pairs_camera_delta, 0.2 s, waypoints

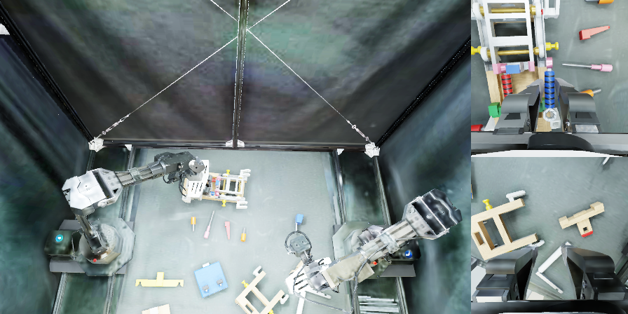R 200 376 1010, -17 32 93, 90 -32 28, 28. L -98 132 1200, 21 56 80, -17 83 -54, 13. Camera 1236, 3 -44 -90

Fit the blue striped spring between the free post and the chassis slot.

R: position x=+9 y=+16 z=-11 rotation rx=-5.8 ry=-1.3 rz=-1.9 grip=+1 | L: position x=+3 y=-24 z=+9 rotation rx=+5.4 ry=-0.3 rz=-3.1 grip=-13
